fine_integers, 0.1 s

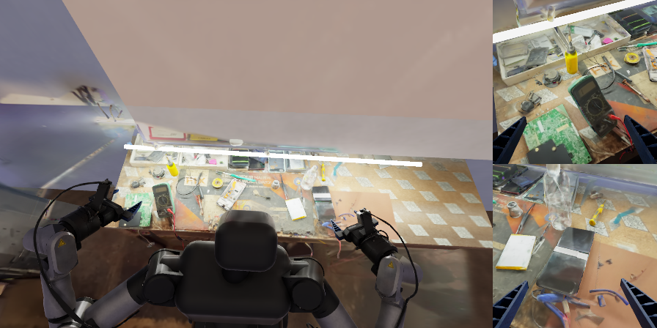R 248 -407 112, 76 32 -57, 39 -92 0, 101. L 245 409 226, 74 -31 -60, -39 -92 0, 101. Camera -83 -42 1116, 48 3 -88, 5 -100 0
24790,-40748,11186,-25795,-5294,-13496,10100,24518,40883,22560,26082,-5269,13117,10100

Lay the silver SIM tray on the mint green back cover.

24954,-40270,11165,-25701,-5482,-13439,10100,24518,40883,22560,26082,-5269,13117,10100
